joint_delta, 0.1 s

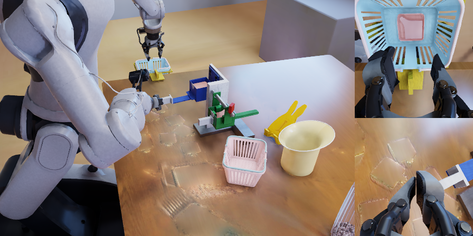R joints -41 -56 -12 -108 -68 11 16, 241 112 97, 27 83 -50, 95 -13 29, 0. L joints -46 -6 90 -95 -115 33 22, 223 566 63, -1 16 -99, 97 24 3, 48. Camera 282 -989 822, 3 81 -59, 100 -3 0

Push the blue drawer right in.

R503495504508506495497500 L500500500500500500500501
